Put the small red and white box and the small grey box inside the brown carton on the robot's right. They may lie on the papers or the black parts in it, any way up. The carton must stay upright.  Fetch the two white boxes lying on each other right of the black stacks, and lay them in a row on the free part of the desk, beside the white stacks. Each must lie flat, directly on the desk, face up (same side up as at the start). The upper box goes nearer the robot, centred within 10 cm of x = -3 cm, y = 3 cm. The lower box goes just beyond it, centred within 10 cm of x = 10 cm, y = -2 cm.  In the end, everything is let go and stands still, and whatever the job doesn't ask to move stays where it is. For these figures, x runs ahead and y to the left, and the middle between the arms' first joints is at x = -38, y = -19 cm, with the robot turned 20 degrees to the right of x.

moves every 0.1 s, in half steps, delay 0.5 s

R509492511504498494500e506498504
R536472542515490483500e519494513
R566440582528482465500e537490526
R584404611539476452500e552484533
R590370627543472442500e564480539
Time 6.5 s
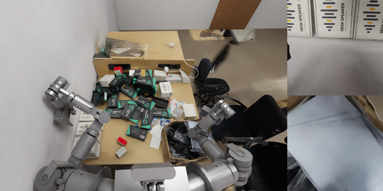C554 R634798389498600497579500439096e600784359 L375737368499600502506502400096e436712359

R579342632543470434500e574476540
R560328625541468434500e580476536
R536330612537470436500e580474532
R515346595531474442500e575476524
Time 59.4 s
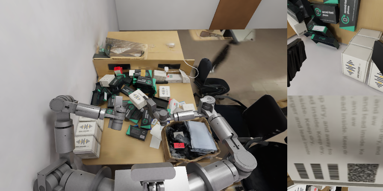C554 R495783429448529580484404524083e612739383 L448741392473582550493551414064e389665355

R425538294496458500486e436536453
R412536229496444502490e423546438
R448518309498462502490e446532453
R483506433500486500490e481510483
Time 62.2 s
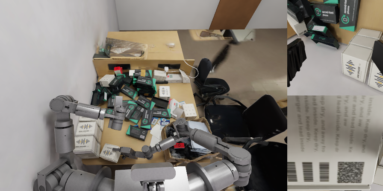C554 R440827336409536521465407508096e577770355 L448741392473582550493551414064e389665355

R506512498500500494500e504508498
R510522497499500490500
R508514498498500494500
R508514498498500494500
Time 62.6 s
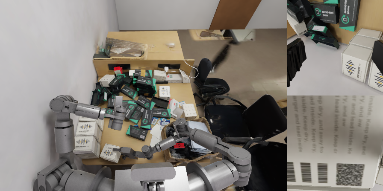C554 R441830336410539521462408509096e577770355 L448741392473582550493551414064e389665355

R510522497497500490500
R506514498498500494500
R512502497e520522499
R524500495e532530504
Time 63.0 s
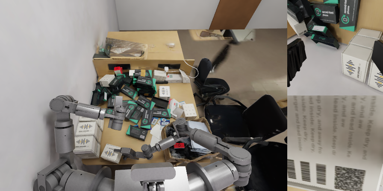C554 R443833336413544520457410510096e577769356 L448741392473582550493551414064e389665355

R524502497
R522502495
R524502493
R522502495
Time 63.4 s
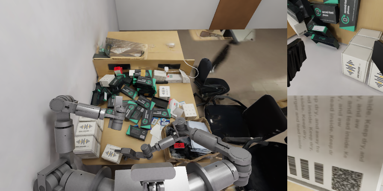C554 R445836335415548520453412511096e577768356 L448741392473582550493551414064e389665355

R520492497
R518482497
R516480497e520506509
R514484497e518508505
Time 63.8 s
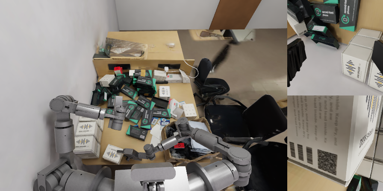C554 R450836334415548520453412511096e582772358 L448741392473582550493551414064e389665355

R508482500
R502474500
R500472500
R500472500
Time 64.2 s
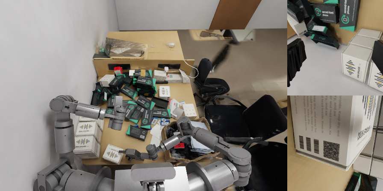C554 R455834333415548520453413511096e585772360 L448741392473582550493551414064e389665355

R502472500
R502472500
R500476502
R500476502
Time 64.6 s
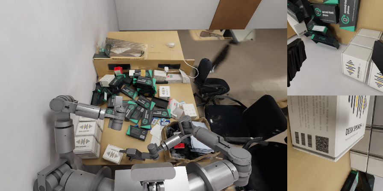C554 R456829332415549520453413511096e586771361 L448741392473582550493551414064e389665355

R500474500e504498504
R500472500e504498504
R502472500
R502472500
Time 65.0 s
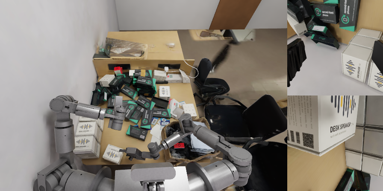C554 R457823332415549520453413511096e586767363 L448741392473582550493551414064e389665355

R500472500
R500476500
R500488500
hold
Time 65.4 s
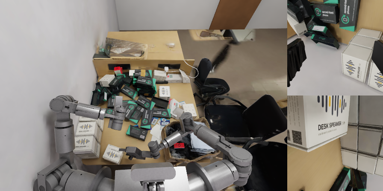C554 R457817332415549520453413511096e586765365 L448741392473582550493551414064e389665355

hold
hold
hold
hold
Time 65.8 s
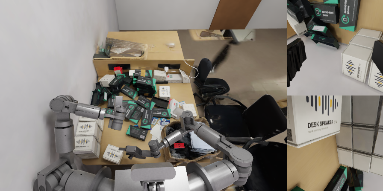C554 R457813332415549520453413511096e586762366 L448741392473582550493551414064e389665355

R507500520494508500500e510504505
R528498578478528501500e539512514
R559494643460550504500e577520526
R590492693447566509500e605526531
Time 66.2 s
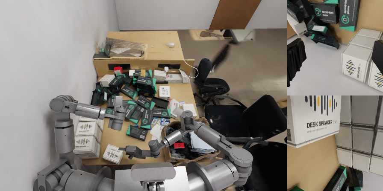C554 R457812332415548520453413511096e587762366 L448741392473582550493551414064e389665355

R621490717445576513500e621524528
R643486716447578515500e623518522
R644482690457572516500e613512514
R627484647469558514500e592506507
R580490584481532511500e558502503
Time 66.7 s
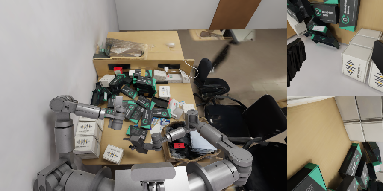C554 R466811355421553532463418544096e598765370 L448741392473582550493551414064e389665355

R530496532494512504500e522500501
R506500506
hold
hold
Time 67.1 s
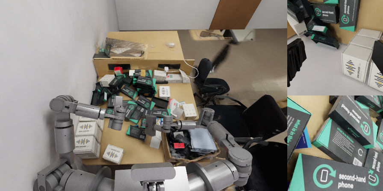C554 R496808398438560551508440580096e621769374 L448741392473582550493551414064e389665355

hold
R513502521498506504500e510504499
R552506575495524512500e539518490
R609514640491548520500e569534480
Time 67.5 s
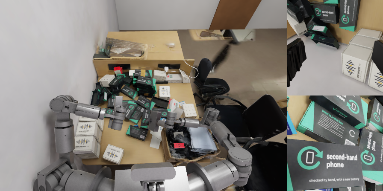C554 R503807406441561554518445581096e629770374 L448741392473582550493551414064e389665355

R667524681491562526500e594538469
R716526693497568528500e608536462
R749522681503568524500e608526458
R748514651505560518500e598516459
R709504609507546512500e578506466
R631500559506528506500e547502478
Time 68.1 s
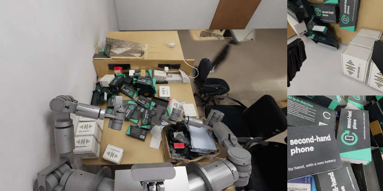C554 R520808428450556566545452576096e639774371 L448741392473582550493551414064e389665355

R547502518502510502500e518500491
R506500502
hold
hold
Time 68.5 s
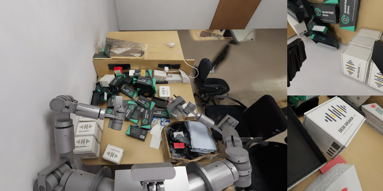C554 R571811465477548585582463543096e659779363 L448741392473582550493551414064e389665355

hold
R500512508e496500502
R495538524496500500500e482500509
R490564538492502498500e463498516
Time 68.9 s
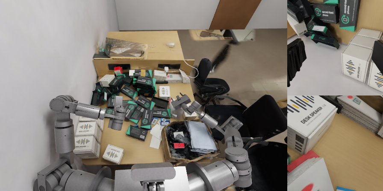C554 R582811470483546587586464536096e664779361 L448741392473582550493551414064e389665355

R490574544492502498500e455498520
R490566538494500498500e459496516
R493542522e473496511
R496514508e488498505
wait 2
